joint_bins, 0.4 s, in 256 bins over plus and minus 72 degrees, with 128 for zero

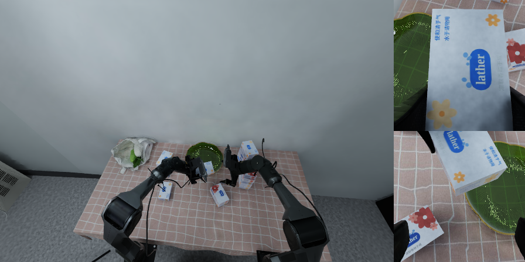R joints 14 95 -73 39 54 -92, 349 -84 195, 20 57 -80, 98 -9 19, 99. L joints -23 99 -70 -37 39 73, 356 43 171, 31 -51 -80, -94 -31 -16, 60. Camera -43 29 962, 65 4 -76, 7 -100 1

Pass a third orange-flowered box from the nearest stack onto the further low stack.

137 114 149 117 108 166 255 134 118 139 136 121 103 48
